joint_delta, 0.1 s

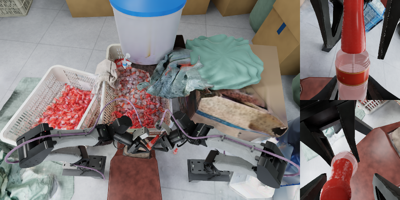R joints 55 61 32 -18 -39 22, 70 -40 506, -22 79 -57, 65 -32 -69, 53. L joints -61 71 25 9 40 -13, 56 3 485, -26 -84 -47, -83 -5 55, 29. Camera -164 -1 1324, 50 0 -86, 3 -100 2

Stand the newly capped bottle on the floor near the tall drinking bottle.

R520465398740538529501 L500499500505499502471
